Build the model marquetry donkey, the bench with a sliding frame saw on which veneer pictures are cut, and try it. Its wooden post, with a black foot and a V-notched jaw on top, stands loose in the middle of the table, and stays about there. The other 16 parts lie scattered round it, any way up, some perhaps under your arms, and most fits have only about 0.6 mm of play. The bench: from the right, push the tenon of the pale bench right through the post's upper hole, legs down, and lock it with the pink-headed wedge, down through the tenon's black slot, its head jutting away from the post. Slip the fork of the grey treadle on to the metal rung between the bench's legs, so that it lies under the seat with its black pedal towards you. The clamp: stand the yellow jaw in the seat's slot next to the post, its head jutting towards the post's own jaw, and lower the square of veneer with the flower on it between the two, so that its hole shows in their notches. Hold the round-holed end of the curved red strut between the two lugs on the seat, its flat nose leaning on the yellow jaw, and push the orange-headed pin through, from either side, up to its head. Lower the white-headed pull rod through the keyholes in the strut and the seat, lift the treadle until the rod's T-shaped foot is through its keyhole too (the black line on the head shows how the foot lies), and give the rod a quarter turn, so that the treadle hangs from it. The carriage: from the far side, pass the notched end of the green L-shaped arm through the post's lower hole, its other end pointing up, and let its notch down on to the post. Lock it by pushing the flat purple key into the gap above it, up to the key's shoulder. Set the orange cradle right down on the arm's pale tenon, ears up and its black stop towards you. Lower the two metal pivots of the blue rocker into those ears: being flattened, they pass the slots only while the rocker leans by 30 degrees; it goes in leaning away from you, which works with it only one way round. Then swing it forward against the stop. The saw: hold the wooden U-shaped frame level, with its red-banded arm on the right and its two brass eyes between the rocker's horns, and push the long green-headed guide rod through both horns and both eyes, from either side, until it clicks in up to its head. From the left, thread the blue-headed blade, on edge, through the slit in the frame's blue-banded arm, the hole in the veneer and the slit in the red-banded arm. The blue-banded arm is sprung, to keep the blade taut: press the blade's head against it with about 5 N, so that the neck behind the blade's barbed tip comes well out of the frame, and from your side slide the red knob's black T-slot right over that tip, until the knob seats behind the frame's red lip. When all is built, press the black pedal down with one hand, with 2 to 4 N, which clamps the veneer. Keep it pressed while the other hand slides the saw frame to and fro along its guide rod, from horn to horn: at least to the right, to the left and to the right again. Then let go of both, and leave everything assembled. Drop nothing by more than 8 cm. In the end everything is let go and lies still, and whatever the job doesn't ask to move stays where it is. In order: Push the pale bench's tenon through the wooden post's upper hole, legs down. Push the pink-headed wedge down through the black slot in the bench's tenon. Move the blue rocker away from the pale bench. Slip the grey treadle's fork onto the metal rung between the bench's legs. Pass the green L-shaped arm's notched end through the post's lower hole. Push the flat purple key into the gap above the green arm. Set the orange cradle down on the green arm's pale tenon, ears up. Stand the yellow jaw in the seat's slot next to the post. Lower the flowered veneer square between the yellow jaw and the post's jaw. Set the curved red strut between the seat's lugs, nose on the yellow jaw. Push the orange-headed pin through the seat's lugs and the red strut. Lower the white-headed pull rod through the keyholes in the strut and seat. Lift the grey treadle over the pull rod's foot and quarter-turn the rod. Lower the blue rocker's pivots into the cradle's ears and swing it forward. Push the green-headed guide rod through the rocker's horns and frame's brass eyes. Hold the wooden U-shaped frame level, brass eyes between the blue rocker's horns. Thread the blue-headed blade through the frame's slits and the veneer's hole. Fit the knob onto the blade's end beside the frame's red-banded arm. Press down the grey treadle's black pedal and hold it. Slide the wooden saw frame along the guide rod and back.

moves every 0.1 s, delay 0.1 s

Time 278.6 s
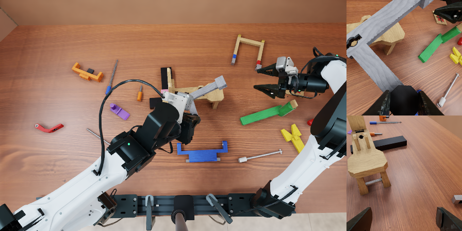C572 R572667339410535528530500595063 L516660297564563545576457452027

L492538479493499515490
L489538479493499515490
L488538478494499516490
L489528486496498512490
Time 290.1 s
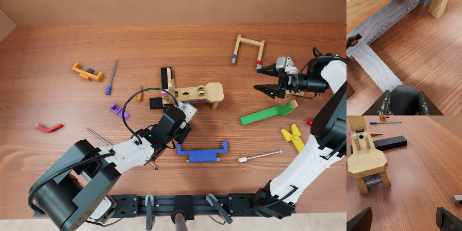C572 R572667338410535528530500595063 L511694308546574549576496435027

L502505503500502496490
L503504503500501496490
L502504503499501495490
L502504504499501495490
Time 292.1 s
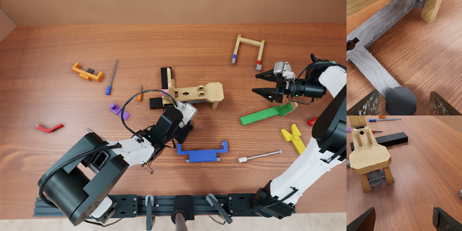C572 R572669334414537534537500593056 L514695309553570548574490433049

R515474467492525497500 L494496498
R512483466489526499500 L490491495
R509492467487527501500 L487486492
R509496469487527501500 L486479492
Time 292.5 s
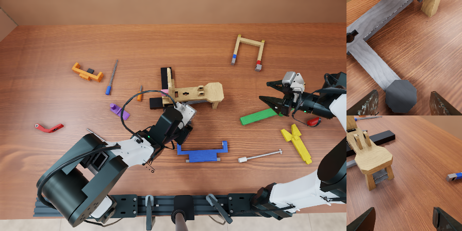C572 R575663323427542553558499581056 L512695307552572546574490433049

R511498473488528501500 L486478493503499499500
R513500476488528500500 L486481493
R515502480489529500500 L482481492502499498500
R517503483490529499500 L478480490502499497500
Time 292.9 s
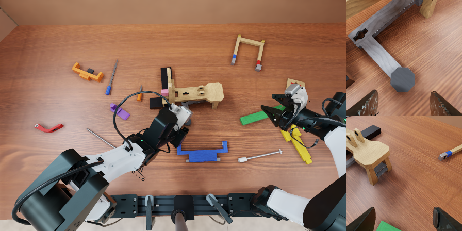C572 R577662314443547567577504563056 L508690304552571547574489434049

R519503486491529499500 L471478487503499494500
R522503488491530499500 L468478484504499492500
R523503491493529499500 L466476489505499488500
R525504492494529499500 L467474496507499486500
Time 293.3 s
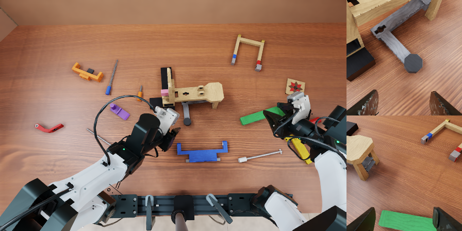C572 R580663310459553575589506544056 L499684301555566551576486437049

R521503495495524499500 L476478499506501488500
R521503496496523500500 L480475501509502487500
R522503497497523499500 L479472504511503487500
R519503497498520499500 L481475503510503489500
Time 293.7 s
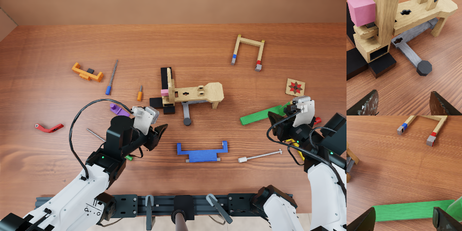C572 R586665307479557580598507520056 L487675304561551560577478440049

R520503499498521499500 L481474502512504490500
R521503501498522498500 L479472500514504491500
R519502501498520498500 L480474499513504492500
R521503501497522498500 L480473496515505494500
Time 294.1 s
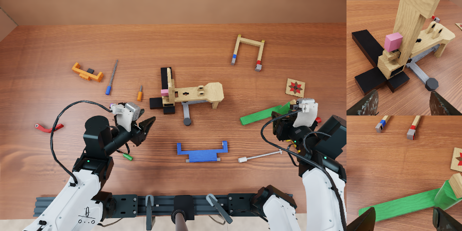C572 R590667307493559580600508503056 L478666308565536567576478439049

R523503502498523497500 L477473494516505495500
R522502502498522497500 L479475493515505497500
R522504502498522497500 L481477489516505499500
R521504502499521497500 L482479486515505500500
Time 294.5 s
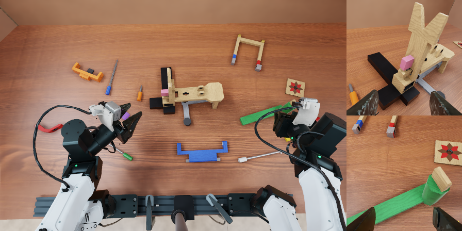C572 R593669308508562578599506486056 L469658308566521572575484436049

R520503502499520497500 L484481486514505501500
R518502500499518498500 L489485487512505502500
R517499501500516497500 L492489487510505502500
R516497502501515496500 L494492487509504503500
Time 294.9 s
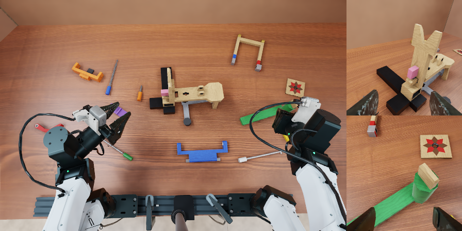C572 R597671309519564575596504472056 L463652306567512574574492434049

R514496502502513496500 L495494489507503503500
R514495501502512497500 L496494490507502503500
R513495501502511497500 L496495491507502503500
R511496501502511497500 L495496492506501503500
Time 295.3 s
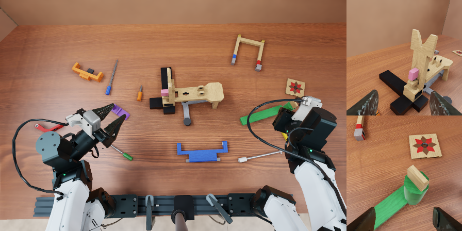C572 R599672310526564573593503464056 L460649304568508573574498432049

R510495502502510496500 L495496492505501503500
R510494501502510497500 L496496493505501503500
R510494500502508497500 L498498494504501502500
R509493501503506497500 L500499496503501502500
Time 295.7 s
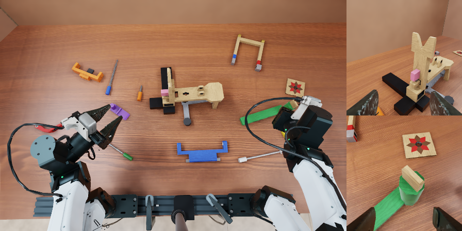C572 R600673310531564571591502459056 L458648303568506573573502432049

R507492501503505497500 L501501496
R506493501502504497500 L500502497
R506494501502504498500 L500502498
R505494501502503498500 L500502498
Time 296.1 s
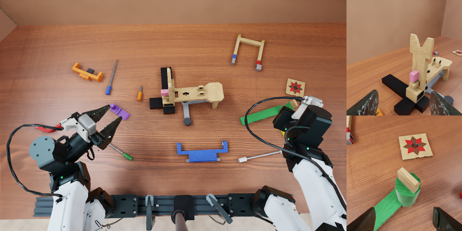C572 R600672310533563570590501457056 L459648303569506573573502431049

R504495501
R502496501
R501496501
R500497501
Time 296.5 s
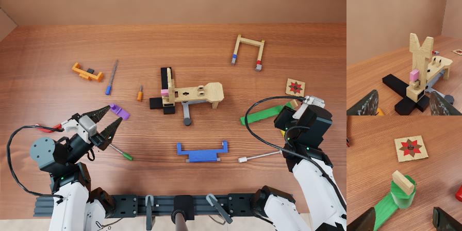C572 R602672310535562570589500454056 L459648302568506573573504431049

R500497501
R500497501
R500498501
hold
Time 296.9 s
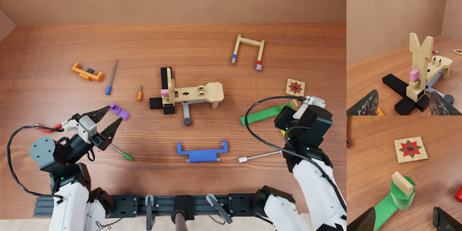C572 R602671310536561570589501454056 L459648302568506573573504431049

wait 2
R502504505
R504508510
R505516511
R505520510
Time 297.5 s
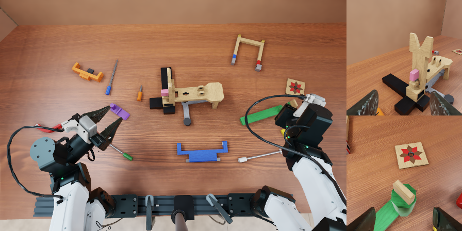C572 R603672313536560572589501454056 L459648302568506573573504431049

R505518509
R504517507
R503514506
R503512505
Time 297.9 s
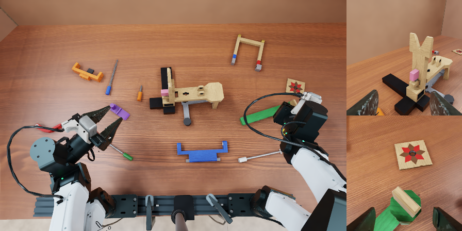C572 R604677316536560571589501454056 L459648302568506573573504431049

R504511505
R503508503
R504508504
R505507505500499500500
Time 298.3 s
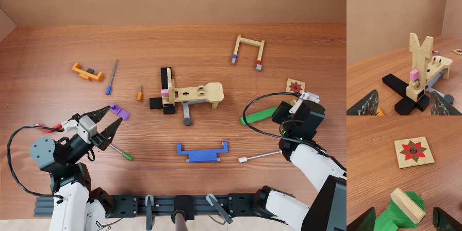C572 R604679317536560571589501454056 L459648302568506573573504431049

R505508505
R503506503
R502505501
R502503501
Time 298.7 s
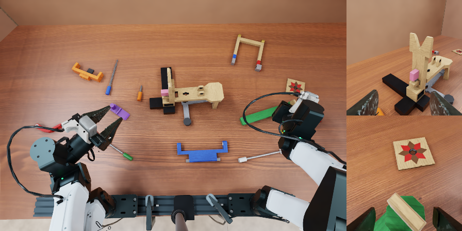C572 R605680318536560571589501454056 L459648302568506573573504431049

R501503501
R501503501
R501503501
R501502501
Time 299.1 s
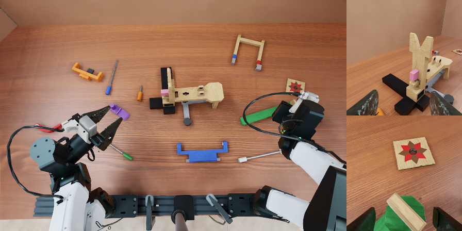C572 R605681318536561571589501454056 L459648302568506573573504431049

R501500502
R501499502
R501498502
R500499501
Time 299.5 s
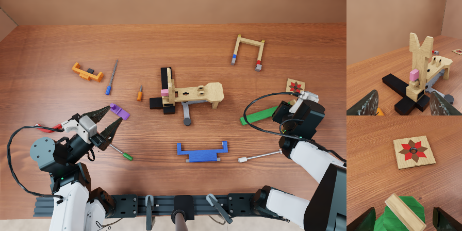C572 R605681318535561571589501455056 L459648302568506573573504431049

hold
hold
hold
R500500500500501500462
R500500500500501500462
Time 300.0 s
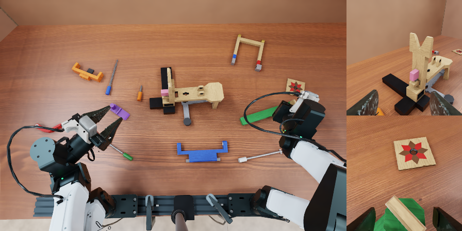C572 R605681318535561571589501455046 L459648302568506573573504431049

R500500500500501500483
R500500500500500500489
R500500500500500500489
R499500500500500500489
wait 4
R501489499 L494499510
R501478499 L488499519
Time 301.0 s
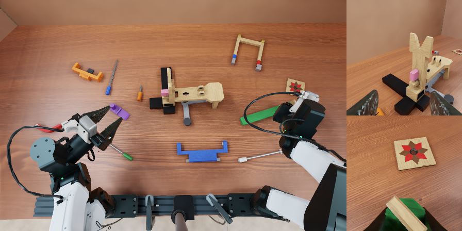C572 R605681318535561571589501455030 L458648302568506573573504432049

R496467509501497500490 L482497530500501501500
R493458522504494499490 L478493538
R493459527505493498490 L480489535504502504500
R486466531504490498490 L484491528504503504500
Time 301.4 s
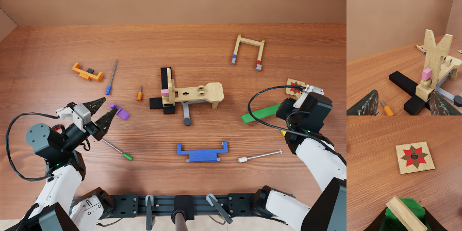C572 R605672322533563570590500457030 L452650313567508573574498432049

R480473533503487499490 L488492522504503504500
R476477537502486500490 L490494521503503504500
R474482537500485500490 L492494517503503503500
R472484537500484500490 L493494515504503503500
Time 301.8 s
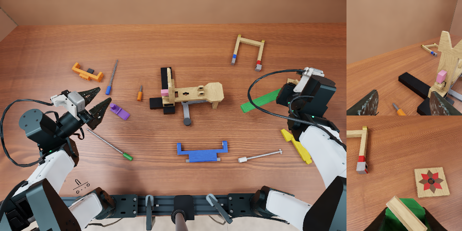C572 R599665333525562574595500468030 L448650319568510573574499432049

R471484537501484500490 L494494513504503503500
R469485536501484500490 L496494510504503503500
R467487534500484500490 L497493506504503503500
R467487533500484500490 L499494504503503502500
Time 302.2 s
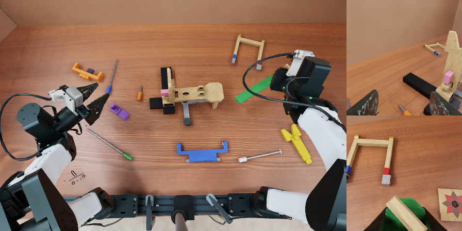C572 R592661343516562577598500480030 L447650321568510573573500432049

R465487533501484500490 L499494504503503502500
R463488532501484500490 L500493504504503502500
R463490530501484500490 L500493504504503502500
R462492528501484500490 L500495502503503501500
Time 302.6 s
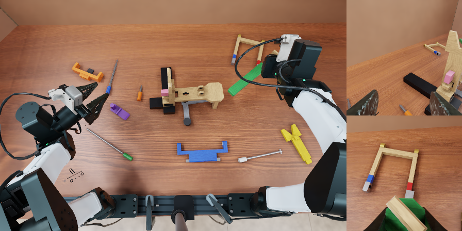C572 R581658355503562578600500496030 L447649322568510572573501431049

R461493527501484500490 L500496501
R459493527500484500490 L500498501
R458494526500484501490
R457495525501484501490
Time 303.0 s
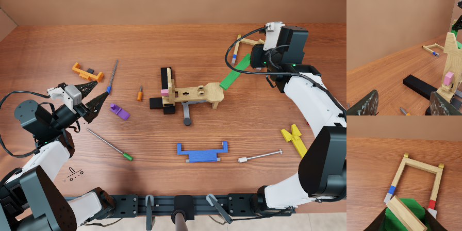C572 R570656365492563577600500510030 L447649322570509571571503430049

R457496523501484501490
R455499520501484500490
R454499519501484500490
R453500518500484500490
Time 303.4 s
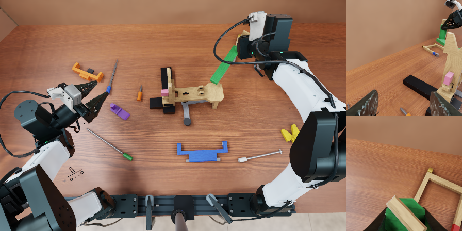C572 R557656372482562576597500524030 L447649322570509571571503430049

R453501517500484501490
R452502515501484501490
R453503513501484501490
R452505511501484501490
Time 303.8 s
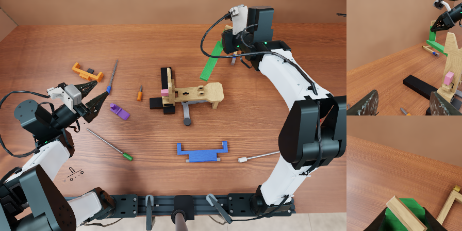C572 R543657378471562573593500537030 L447649322570509571571503430049

R451506510501484501490
R452507508500484501490
R451508506500484501490
R451508504501484501490
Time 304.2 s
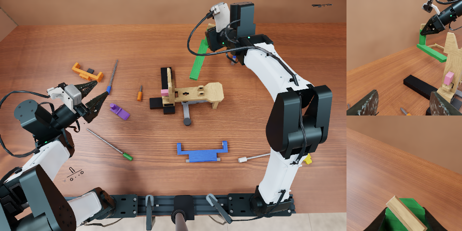C572 R529660382461562568587500549030 L447649322570509571571503430049

R452508503501485501490
R452510500501485501490
R452511499501485501490
R453511498500485501490
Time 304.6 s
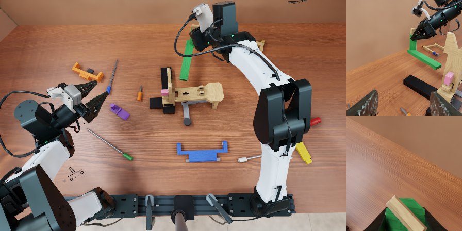C572 R515664384453561563580500560030 L447649322570509571571503430049

R454512496500485501490
R457511494501486502490
R463510493501488502490
R471507494501490501490
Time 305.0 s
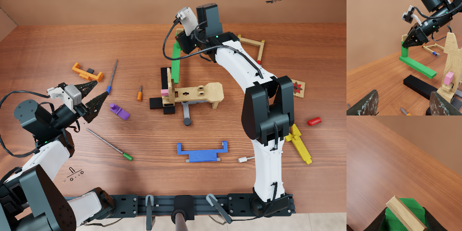C572 R503668383445562557572500569030 L447649322570509571571503430049

R476504495501491501490
R479503494501492502490
R481504493501493502490
R482506493500493502490
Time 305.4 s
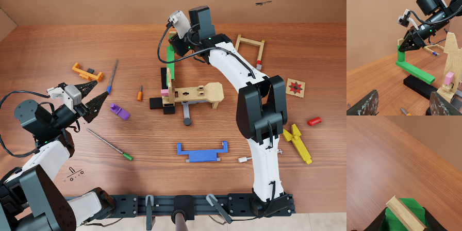C572 R498669382442561555569500572030 L447649322570509571571503430049

R485507493500494501490
R488509492500495501490
R491508491500496501490
R492511488499496501490
